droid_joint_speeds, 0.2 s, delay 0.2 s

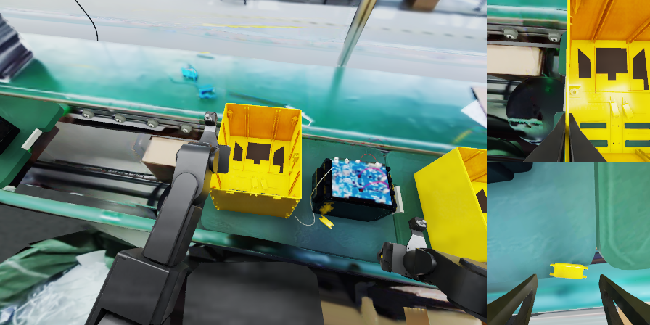R joints 15 56 44 -105 -78 -47 22, 265 -366 30, 16 -5 -99, -30 -95 0, 64. L joints 3 -2 -19 99 1 11 -69, 521 107 154, 54 -8 -84, -14 -99 0, 3. Torso joints 14. Base. Camera 217 27 667, 48 0 -88, -1 -100 -1

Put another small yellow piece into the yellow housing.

[-0.03, -0.05, 0.02, 0.12, 0.02, 0.06, -0.01, 0.34, 0.00, 0.00, 0.00, 0.00, 0.00, 0.00, 0.00, 1.00, 0.000, 0.000, 0.000, 0.00]
